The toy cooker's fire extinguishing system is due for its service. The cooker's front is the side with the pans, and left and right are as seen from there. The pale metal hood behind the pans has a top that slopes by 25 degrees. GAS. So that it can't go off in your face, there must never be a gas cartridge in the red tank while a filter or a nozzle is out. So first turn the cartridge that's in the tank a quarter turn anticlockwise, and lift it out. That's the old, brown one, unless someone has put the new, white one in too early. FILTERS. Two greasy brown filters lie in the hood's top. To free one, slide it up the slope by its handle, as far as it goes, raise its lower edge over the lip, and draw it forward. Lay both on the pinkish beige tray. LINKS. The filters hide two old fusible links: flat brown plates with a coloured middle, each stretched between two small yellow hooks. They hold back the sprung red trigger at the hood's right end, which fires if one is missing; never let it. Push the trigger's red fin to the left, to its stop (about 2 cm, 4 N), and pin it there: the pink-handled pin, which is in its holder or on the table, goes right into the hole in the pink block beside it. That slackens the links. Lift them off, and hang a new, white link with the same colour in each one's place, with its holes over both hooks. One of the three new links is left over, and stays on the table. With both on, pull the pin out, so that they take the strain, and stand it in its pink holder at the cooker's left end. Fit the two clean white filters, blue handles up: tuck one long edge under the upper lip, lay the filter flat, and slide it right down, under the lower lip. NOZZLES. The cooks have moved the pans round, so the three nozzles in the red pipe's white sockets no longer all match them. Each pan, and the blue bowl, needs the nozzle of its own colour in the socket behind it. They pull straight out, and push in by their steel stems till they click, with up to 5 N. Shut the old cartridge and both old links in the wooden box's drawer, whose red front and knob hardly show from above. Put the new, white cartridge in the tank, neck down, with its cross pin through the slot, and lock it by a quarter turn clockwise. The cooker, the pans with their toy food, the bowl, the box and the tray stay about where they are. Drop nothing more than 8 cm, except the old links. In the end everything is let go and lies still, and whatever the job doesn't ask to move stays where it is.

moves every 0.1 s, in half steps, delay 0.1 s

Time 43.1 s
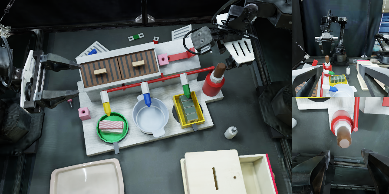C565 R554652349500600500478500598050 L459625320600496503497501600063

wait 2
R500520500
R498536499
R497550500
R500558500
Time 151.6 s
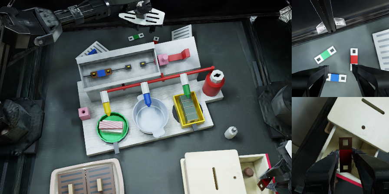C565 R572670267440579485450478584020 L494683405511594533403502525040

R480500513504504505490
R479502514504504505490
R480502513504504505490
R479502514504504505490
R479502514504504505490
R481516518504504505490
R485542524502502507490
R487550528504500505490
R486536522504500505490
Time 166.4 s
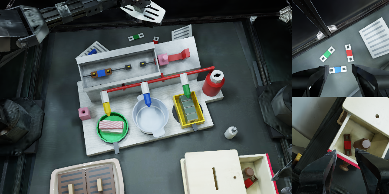C565 R581669265446581477445486582028 L495672401514592537409497540040

R486490499 L494570518493486500500
R486490499 L495572516493484500500
R487488498498502503500 L495576516493484500500
R487490498 L492568514493486500500
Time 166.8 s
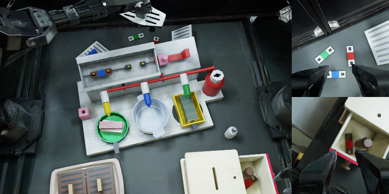C565 R581669264447582477444487582028 L495680403513592536406500534040

R484490501 L492550511494490501500
R486490499 L491544508494492501500
R486490499499502504500 L492542507494490501500
R484490498 L492540507494492501500
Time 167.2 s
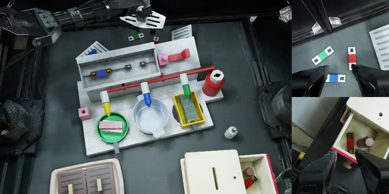C565 R582669264448582476444488582028 L495685404512593535404502529040

R487490498498502503500 L491538508496492502500
R486490499 L494530508497494500500
R487488498 L494524505
R488488496498500503500 L494518505
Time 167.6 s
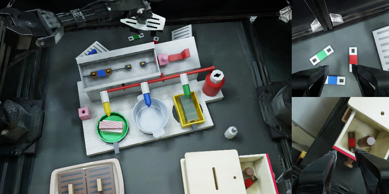C565 R583669263449582475444489582028 L495688404512593534404503527040

R491490496496500502500 L492518504
R492488494 L492520504
R488490496 L492520504
R486490499 L492518504
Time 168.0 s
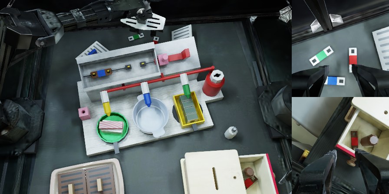C565 R585668262450582474442491581028 L495688404512593534404503527040

R482492501 L492520504
R482492501 L493520502
R482492501 L492518504
R480492500 L493516502
R479492501 L492518504
R480492500 L493516502
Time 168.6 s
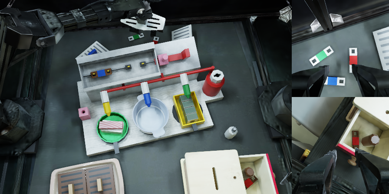C565 R585668262450582474442491581028 L495688404512593534404503527040

R480492500 L493514502
R480492500 L493514502
R480492500 L493512502
R480492503 L493512502
R483494502 L493512502
